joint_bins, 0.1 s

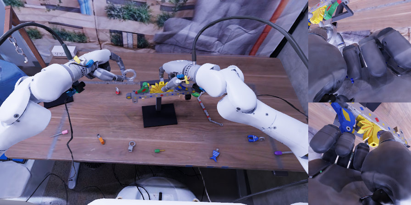R joints -7 -52 -52 -135 -19 -40 46, 531 7 295, 3 27 -96, -99 -13 -6, 25, tips -49 -147 239, -45 -178 238, -19 -135 143, 4 -133 146, 21 -137 140. L joints 47 66 -3 -146 -8 49 -31, 494 139 379, 6 -47 -88, 97 23 -6, 5, tips -74 159 212, -75 173 214, -35 141 113, -14 141 110, 7 145 107. Camera 30 10 881, 58 4 -81, 6 -100 0

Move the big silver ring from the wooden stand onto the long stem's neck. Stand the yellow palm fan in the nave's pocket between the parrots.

129 127 130 128 130 129 130 82 128 128 128 128 128 128 128 128 128 128 128 128 128 128 128 128 128 128 128 128 128 128 0 128 128 128 128 128 128 128 128 128 128 128 128 128 128 128
